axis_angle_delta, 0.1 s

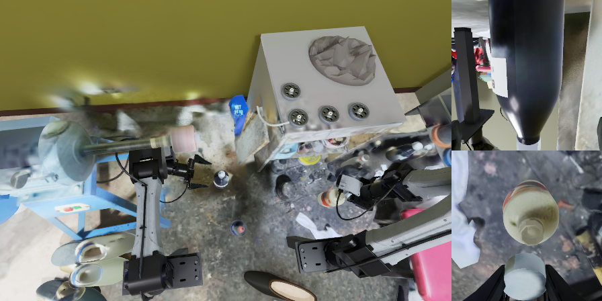R 158 -442 203, -2 2 -100, 85 -53 -3, 28. L 311 114 123, -23 -95 -22, 97 -23 -1, 97. Camera 121 80 1006, 31 -6 -95, -10 -99 3

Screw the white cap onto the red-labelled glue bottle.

right position: 0.2 0.0 -0.3; rotation: -0.92 -0.38 -0.05 0.3; gripper: 0.0
left position: 0.0 0.0 0.0; rotation: -0.13 -0.91 0.39 0.1; gripper: 9.8
